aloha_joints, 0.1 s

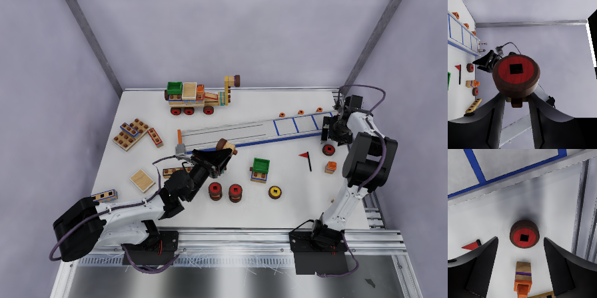R joints -17 112 83 -40 -3 -8, 402 -423 55, 36 -5 -93, -16 -99 -1, 65. L joints -56 63 21 47 -24 -87, 229 22 261, 84 -54 8, -7 4 100, 31. Camera -173 15 960, 51 2 -86, 1 -100 -2
[-0.986, 1.100, 0.372, 0.815, -0.419, -1.516, 0.37, -0.301, 1.954, 1.445, -0.703, -0.053, -0.135, 0.77]

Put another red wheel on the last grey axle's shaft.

[-0.972, 1.099, 0.337, 0.829, -0.374, -1.533, 0.00, -0.304, 1.953, 1.412, -0.698, -0.037, -0.143, 0.78]
